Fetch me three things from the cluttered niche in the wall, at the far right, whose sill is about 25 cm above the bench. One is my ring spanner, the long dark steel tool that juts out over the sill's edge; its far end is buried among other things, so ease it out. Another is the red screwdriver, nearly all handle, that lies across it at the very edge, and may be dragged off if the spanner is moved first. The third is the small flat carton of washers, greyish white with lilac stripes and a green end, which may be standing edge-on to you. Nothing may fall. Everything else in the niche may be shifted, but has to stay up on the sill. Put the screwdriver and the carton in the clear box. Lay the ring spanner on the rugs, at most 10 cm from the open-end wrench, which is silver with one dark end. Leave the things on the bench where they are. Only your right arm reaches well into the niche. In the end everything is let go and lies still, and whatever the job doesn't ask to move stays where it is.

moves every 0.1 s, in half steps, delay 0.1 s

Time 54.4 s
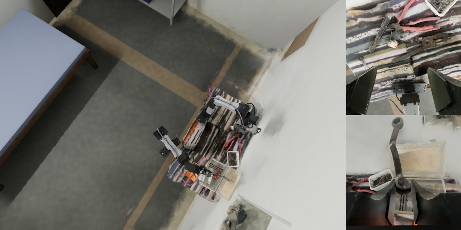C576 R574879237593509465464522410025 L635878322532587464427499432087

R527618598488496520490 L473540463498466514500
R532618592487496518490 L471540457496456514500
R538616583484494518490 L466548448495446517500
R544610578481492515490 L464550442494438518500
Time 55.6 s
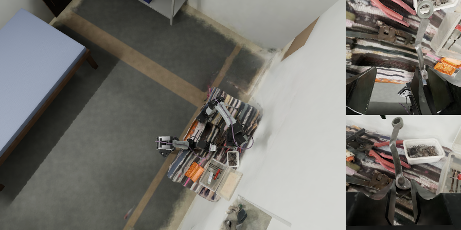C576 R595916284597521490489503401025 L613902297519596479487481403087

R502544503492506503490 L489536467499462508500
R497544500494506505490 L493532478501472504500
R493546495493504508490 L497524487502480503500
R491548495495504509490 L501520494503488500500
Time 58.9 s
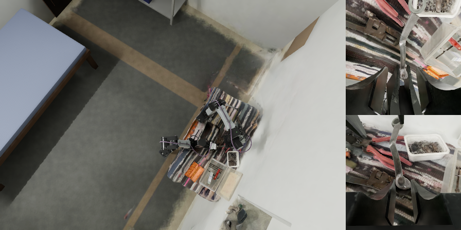C576 R596922286597522487487499401025 L611908292518597482509480402046

L501532494501500502494
L501536492
L503536488
L502536486
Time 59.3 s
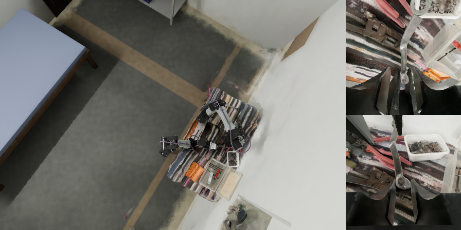C576 R596922286597522487487499401025 L611913291518597483509482402038

L502536486
L502536486
L503534488
L503530488
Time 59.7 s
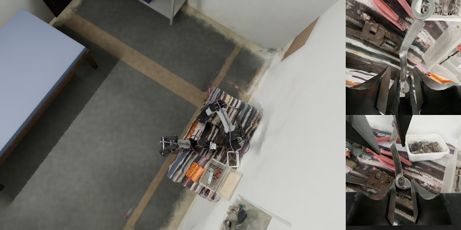C576 R596922286597522487487499401025 L611918290517597484509482402038

L504522489
L503516490
L501510494
L500508497
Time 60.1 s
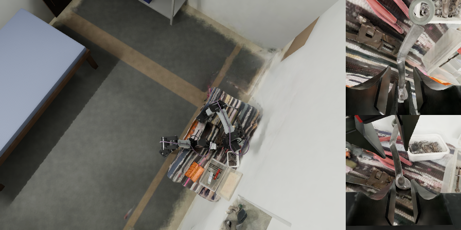C576 R596922286597522487487499401025 L611921288518597483509481402038

L500506500
L498506501
L500506503
L500506503
L500506503
L500506503
L500506503
L500504503
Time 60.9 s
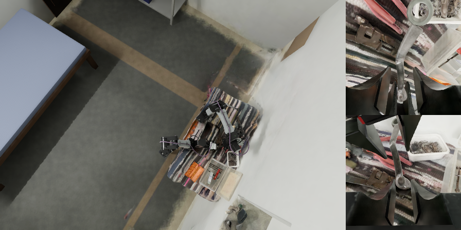C576 R596922286597522487487499401025 L611922288518597482509481402038

hold
hold
hold
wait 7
L500500500500500500461
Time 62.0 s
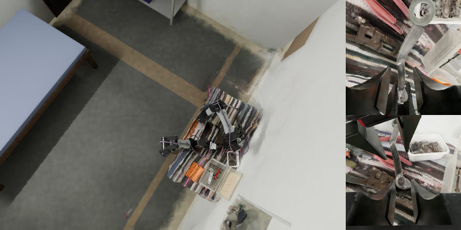C576 R596922286597522487487499401025 L611922288518597483509481402038

L500500500500500500461
L500500500500500500480
L500500500500500500488
L498500501500500500488
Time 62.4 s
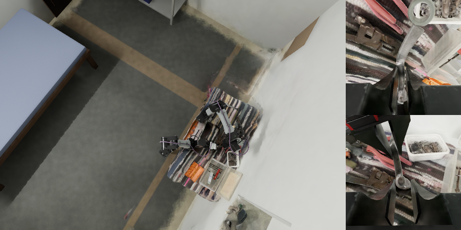C576 R596922286597522487487499401025 L611922288518597483509481402013

L500500500500500500488
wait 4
R500500500500500500539
R500500500500500500539
R500502500500500500533
R496512501
R496516501499500508500
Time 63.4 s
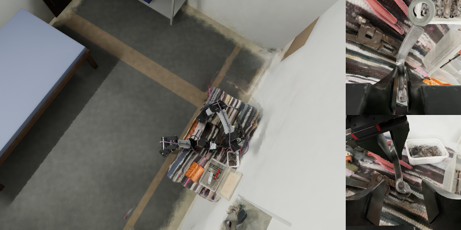C576 R597920286598518487487500401062 L611923288518597483509481402013

R494518499499500508500
R494518499499502508500
R494518499499502508500
R494518499499502508500
R490518500499500508500
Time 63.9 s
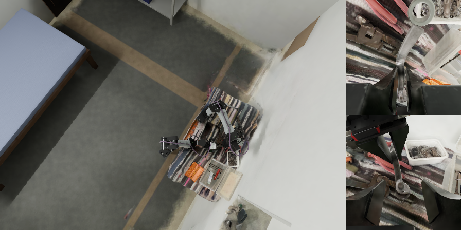C576 R597920286598518487486500401062 L611923288518597483509481402013

R486518501499500508500
R473514504499500508500
R461512506499500508500
R442512508499500508500 L504496499
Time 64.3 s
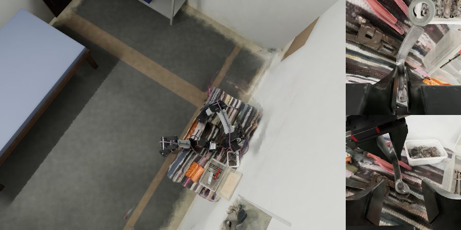C576 R595919286598517487486500401062 L611923288518597483509481402013

R431516509499500511500 L510496500
R423522510498500514500 L526494510
R422526508500500516500 L541492519500504500490
R430534505499500518500 L547498552502514499490
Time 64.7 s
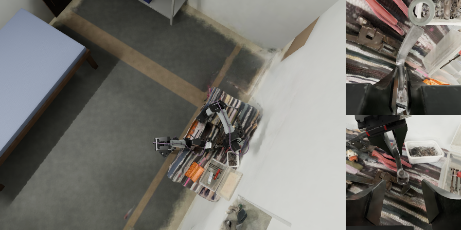C576 R588915288598513487487501401062 L613923289518597484510482402013

R436542503499502521500 L537502578504524499490
R451548503499502521500 L522508611507536499490
R458550502499502521500 L511506632507544499490
R472550500499502521500 L508502639504550499490
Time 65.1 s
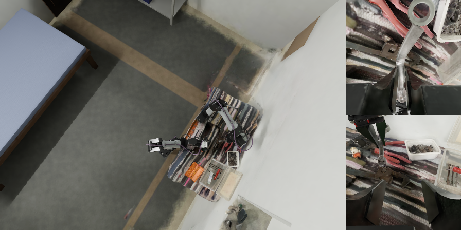C576 R581913289598513487487500401062 L621925303518598489504488401013

R476546499499500518500 L510504641504554499490
R482542499501500517500 L508510642506556501490
R483538501501500514500 L507514640507558502490
R483536501501500514500 L503516638507560502490
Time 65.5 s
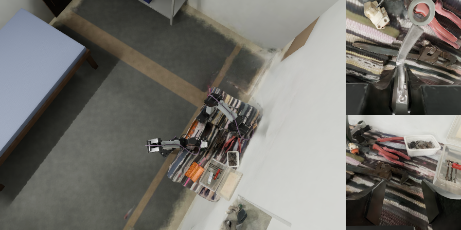C576 R580915288598515487487499401062 L626927327518598491488493401013

R483534501501500514500 L503516636507560502490
R483534501501500514500 L501518630507560502490
R484532500500500513500 L500522622507560502490
R486532501500500513500 L496534608504558502490
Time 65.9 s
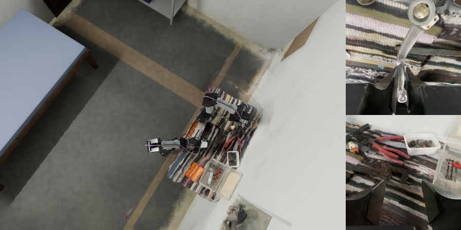C576 R579915288598516487486499401062 L630930351516598494470499405013

R486532501500500513500 L499544595501554502490
R486530501502500512500 L502556573497546500490
R486532501500500513500 L511564555495540497490
R486532501500500513500 L510568535493532498490
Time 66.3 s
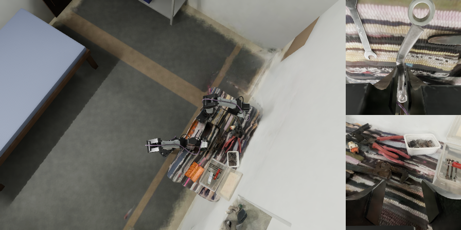C576 R579915288598516487486499401062 L630936368512599496454502411013

R486530501500500513500 L512566524490526497490
R486530501500500513500 L510554510492520496490
R486532501500500513500 L511546501491516495490
R486530501502500512500 L507538492492512496490
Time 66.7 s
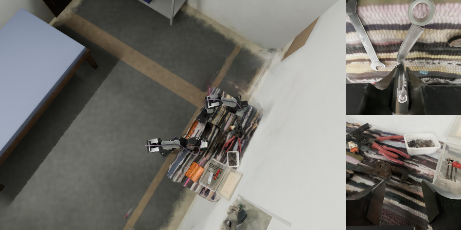C576 R579915288598516486486499401062 L631946374512599495446502416013

R486530501502500512500 L501534492490508497490
R486530501502500512500 L497528490492504499490
R486530501500500513500 L496526488492504499490
R486530501500500513500 L496520488491504502490
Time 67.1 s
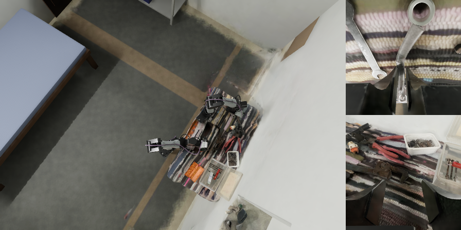C576 R579915288598516486486499401062 L632950374513599494443503418013

R486528501500500510500 L494518489491504502490
R488524502500500510500 L491514489491502502490
R488524502499500508500 L488512489492502503490
R490522500501500507500 L486512488492502503490
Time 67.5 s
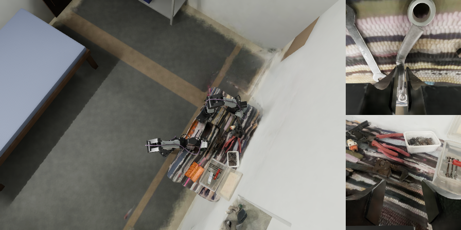C576 R579916288597518486486499401062 L633951374514599494443503418013

R490522500501500507500 L486512488491502505490
R490520500501500507500 L486512488491502505490
R490518500501500507500 L486510488491502505490
R490518500501500507500 L486510488491502505490
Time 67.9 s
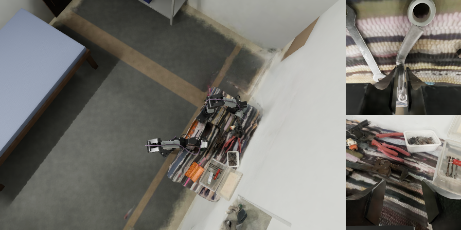C576 R579917288597518486486499401062 L633951374515599494443503418013

R490518500501500507500 L486510488491502505490
R490518500501500507500 L486510488491502505490
R490518500501500507500 L486510488491502505490
R493518501501500507500 L487510490494502505490
R493516501499500506500 L488508492495502504490
R496512501 L491506495
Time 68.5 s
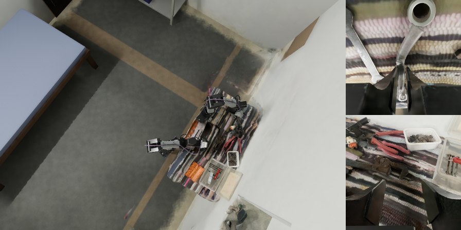C576 R578918288597520486486499401062 L633952374515599492443502418013

R498508501 L491506495
R498504501 L489506496
L491506495
L489506496
L489506496
L491506495
L489506496
L489506496
L491506495
L491506495
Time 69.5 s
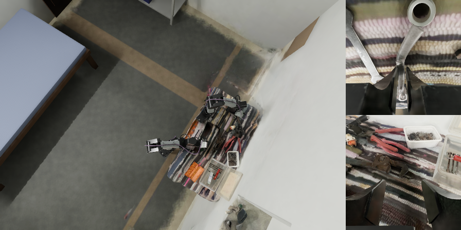C576 R577919289597521486486499401062 L633952374515599492443502418013

L489506496
L489506496
L489506496498502504526
L489506496498502504526
L491504495498502504522
L493502495
L495502497
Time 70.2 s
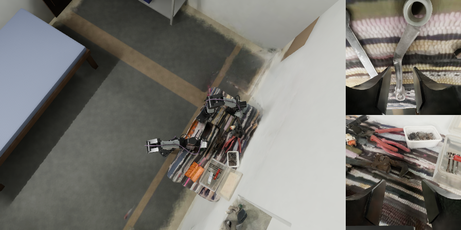C576 R577919289597521486486499401062 L632952374514599491443501418037

L495502497
L495502497
L495502497
L495502497
L495502497
L495502497
L495496497
L496490498
L497472500
L497454500
L503424500
L511396501498500494500
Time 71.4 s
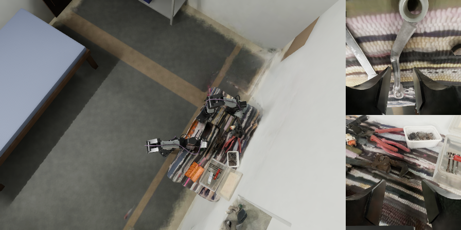C576 R577919289597521486486499401062 L631950373511599491442499418037

L510378500495500491500
L502372496494500492500
L492384493495500497500
L487396493494500499500
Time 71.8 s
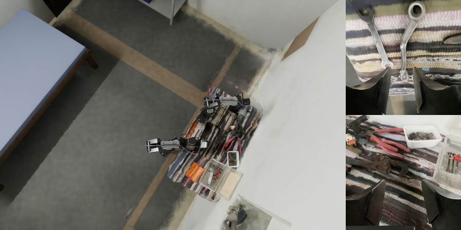C576 R577919289597521486486499401062 L636934373518598489442502418037

L482420494
L482436497496500501500
L483456498
L486468498
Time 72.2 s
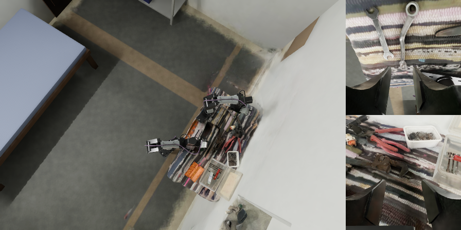C576 R577919289597521486486499401062 L635925373517598487442499419037

L492472499
L497472500
L498472501501498494500
L500472500499498493500
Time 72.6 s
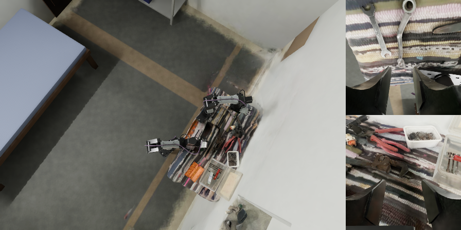C576 R577919289597521486486499401062 L634925373516598486442498419037

L500472500499498493500
L500472500499498493500
L501472502499498493500
L501472502499498493500
L501472502502498493500
L501472502502500493500
L501472502502500493500
L501472502502500493500
L501472502502500493500
L501472502502500493500
L498476501501500494500
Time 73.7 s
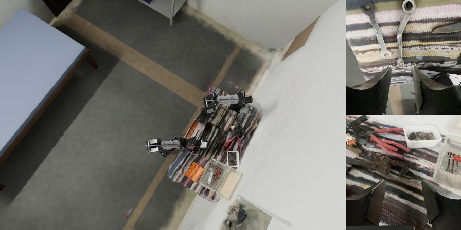C576 R577919289597521486486499401062 L634924372517598486442498418037

L498486501
L496496501
hold
hold
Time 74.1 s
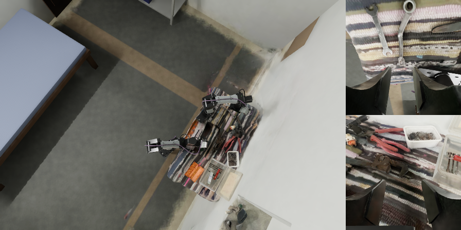C576 R577919289597521486486499401062 L634921372519597486442500419037

hold
hold
hold
hold
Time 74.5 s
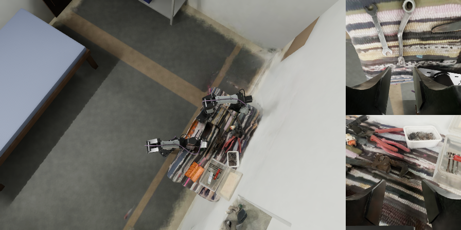C576 R577919289597521486486499401062 L634921372518597486442500419037

hold
hold
hold
hold
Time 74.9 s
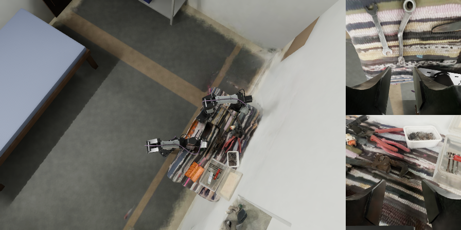C576 R577919289597521486486499401062 L634921373518597486442500419037

hold
hold
hold
hold
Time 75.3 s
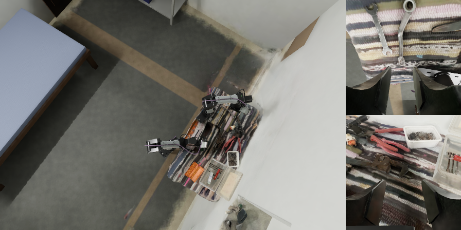C576 R577919289597521486486499401062 L634921373518597486442500419037

done
